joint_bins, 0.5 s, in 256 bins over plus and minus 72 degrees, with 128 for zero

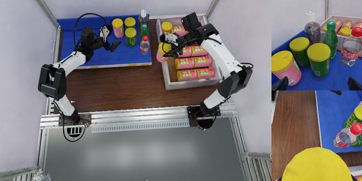R joints 23 94 95 -64 -38 -54, 301 -155 262, 8 71 -70, 100 -7 4, 69. L joints -23 104 69 15 32 16, 443 113 212, 53 -80 -29, -85 -52 -9, 92. Camera -181 21 1031, 32 -1 -95, -6 -100 -1

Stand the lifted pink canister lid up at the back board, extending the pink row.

154 143 148 143 135 154 159 119 116 139 92 156 144 255
